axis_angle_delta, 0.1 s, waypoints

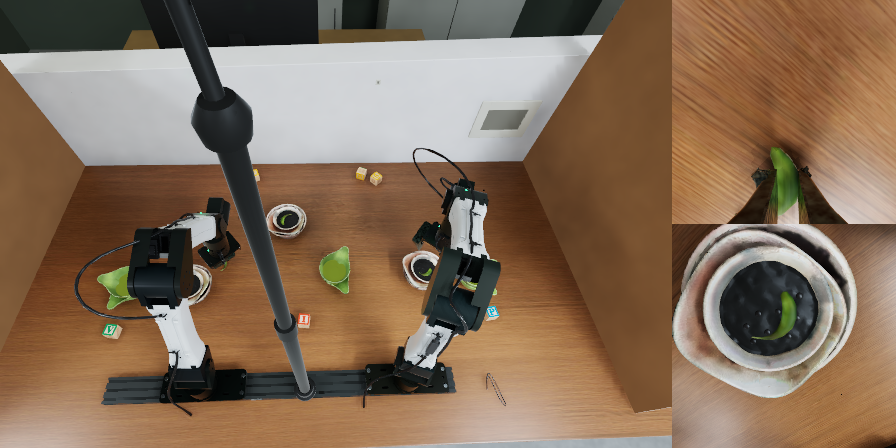R 281 -352 144, 0 0 -100, -63 -77 0, 100. L 358 254 14, 14 11 -98, 66 -75 0, 10. Camera -175 -49 995, 55 -4 -83, -4 -100 2

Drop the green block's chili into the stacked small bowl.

right position: 0.0 0.0 0.0; rotation: -0.35 0.94 0.03 0.4; gripper: 10.0
left position: 0.1 0.7 7.0; rotation: 0.13 0.99 -0.09 0.5; gripper: 0.0
